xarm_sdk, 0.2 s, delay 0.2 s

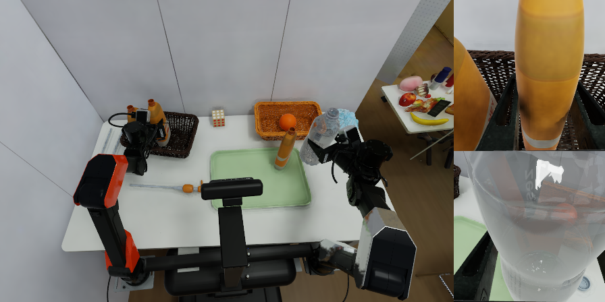R 310 -308 255, 89 42 -16, 42 -91 0, 73. L 497 261 159, 97 -14 -22, -14 -99 1, 37. Camera -131 -7 863, 56 0 -83, -4 -100 -2
right.set_servo_cartesian([310.4, -307.7, 254.6, 179.9, -80.7, 25.2])
right.set_gripper_position(661)
left.set_servo_cartesian([497.5, 261.3, 159.1, 178.4, -77.3, -6.7])
left.set_gripper_position(334)

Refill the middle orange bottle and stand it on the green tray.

right.set_servo_cartesian([310.3, -307.6, 254.4, 179.9, -80.7, 25.1])
right.set_gripper_position(295)
left.set_servo_cartesian([496.9, 261.7, 253.3, 178.6, -80.1, -7.0])
left.set_gripper_position(0)
